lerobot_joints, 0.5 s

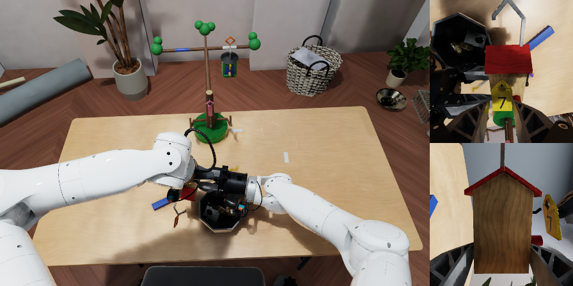R joints -40 -59 4 -63 -48 -39 -39, 453 56 148, 16 99 2, 8 -4 100, 50. L joints 2 -47 3 -115 32 -26 -76, 434 64 212, 38 -7 -92, 23 97 2, 23. Camera 5 -15 974, 57 1 -82, 1 -100 -1
{"right_j1.pos": -40.2, "right_j2.pos": -59.2, "right_j3.pos": 3.5, "right_j4.pos": -62.7, "right_j5.pos": -47.7, "right_j6.pos": -38.9, "right_j7.pos": -38.9, "right_grip.pos": 61, "left_j1.pos": 2.2, "left_j2.pos": -46.7, "left_j3.pos": 2.8, "left_j4.pos": -115.3, "left_j5.pos": 31.7, "left_j6.pos": -26.4, "left_j7.pos": -75.5, "left_grip.pos": 28}

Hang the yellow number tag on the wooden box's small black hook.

{"right_j1.pos": -40.2, "right_j2.pos": -59.2, "right_j3.pos": 3.5, "right_j4.pos": -62.7, "right_j5.pos": -47.7, "right_j6.pos": -38.9, "right_j7.pos": -38.9, "right_grip.pos": 11, "left_j1.pos": -0.3, "left_j2.pos": -47.4, "left_j3.pos": 7.2, "left_j4.pos": -114.5, "left_j5.pos": 32.6, "left_j6.pos": -25.1, "left_j7.pos": -72.6, "left_grip.pos": 0}
